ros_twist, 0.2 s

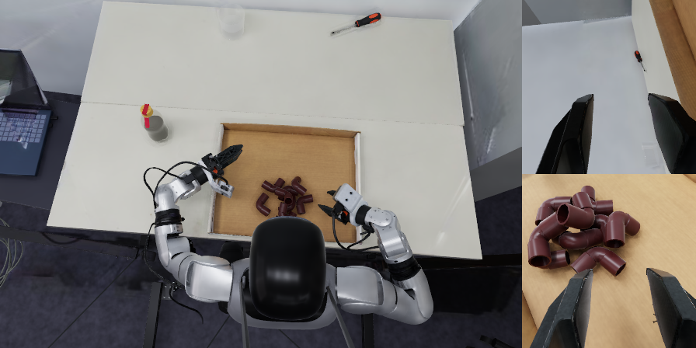R 221 -120 85, 44 69 -58, 84 -55 -1, 37. L 331 115 125, 61 -79 -1, 11 10 -99, 39. Camera -24 53 1003, 32 0 -95, 5 -100 2

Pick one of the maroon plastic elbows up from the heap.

right_twist: {linear: {x: 0.009, y: -0.004, z: -0.005}, angular: {x: -0.08, y: 0.00, z: 0.22}}
right_gripper: {position: 0.036}
left_twist: {linear: {x: 0.001, y: 0.000, z: -0.002}, angular: {x: 0.00, y: 0.00, z: 0.00}}
left_gripper: {position: 0.038}
